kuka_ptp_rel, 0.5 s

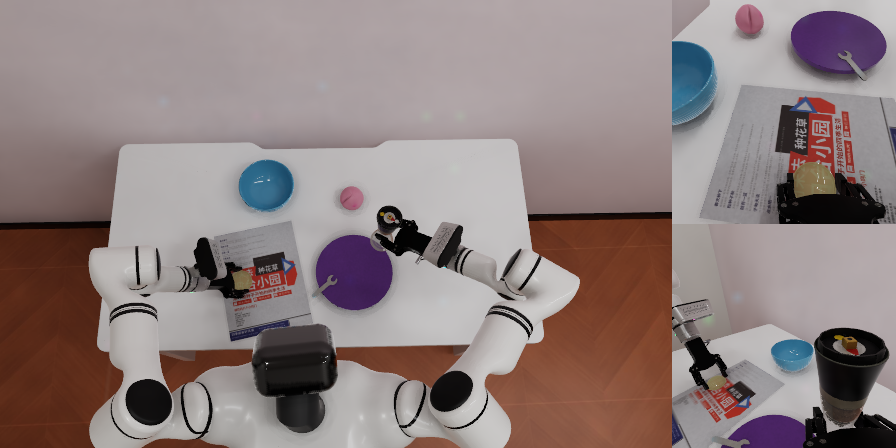R joints 53 76 -40 63 -97 -68 13, 397 -177 174, 49 73 -47, 83 -56 0, 35. L joints -68 -96 61 -61 90 47 -16, 314 190 26, 17 -49 -86, -95 -32 0, 56. Camera 10 -42 1392, 32 -1 -95, -2 -100 1

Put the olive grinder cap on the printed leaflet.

R: PTP_REL {A1 0.07, A2 -0.03, A3 -0.09, A4 0.15, A5 -0.03, A6 0.11, A7 -0.07}
R: GRIP(0.0)
L: PTP_REL {A1 0.49, A2 -0.09, A3 -0.13, A4 0.38, A5 -0.21, A6 0.11, A7 0.22}
L: GRIP(62.0)
